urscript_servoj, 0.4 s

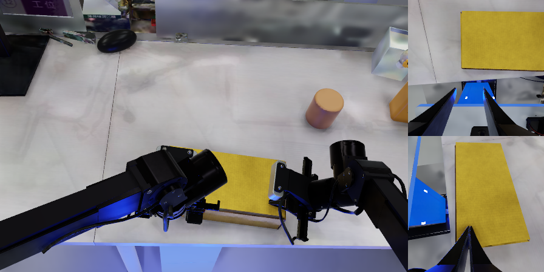R joints 0 93 60 -47 -39 -79, 305 -192 88, 10 63 -77, 99 -14 1, 0. L joints -54 103 92 -68 -15 -51, 258 25 142, 27 0 -96, -3 -100 -1, 49. Camera -4 -1 857, 51 -3 -86, 6 -100 7
servoj([-0.0025, 1.6255, 1.0543, -0.8259, -0.6887, -1.3726]) # right
rq_move(255) # right
servoj([-0.9462, 1.7998, 1.6083, -1.1862, -0.2552, -0.8865]) # left
rq_move(112) # left

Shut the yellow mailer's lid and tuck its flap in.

servoj([-0.0004, 1.6432, 1.0486, -0.8147, -0.6911, -1.3765]) # right
servoj([-0.9492, 1.8061, 1.6109, -1.1901, -0.2233, -0.8831]) # left
rq_move(110) # left
